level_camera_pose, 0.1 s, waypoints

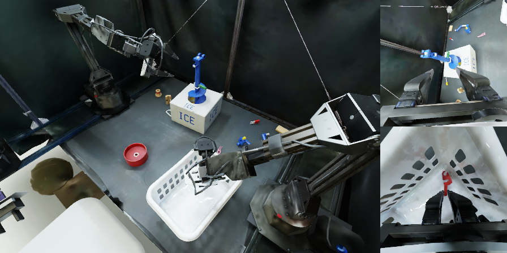R 54 623 308, -2 95 32, 99 -1 12, 7. L -66 356 651, 85 51 15, -30 69 -66, 61. Camera 654, 0 73 68, 100 0 0
R513656327498595532599499512007 L484589413585551515470569434061

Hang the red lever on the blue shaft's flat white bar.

R511641325491594531600510500000 L484589413585550514470569434061
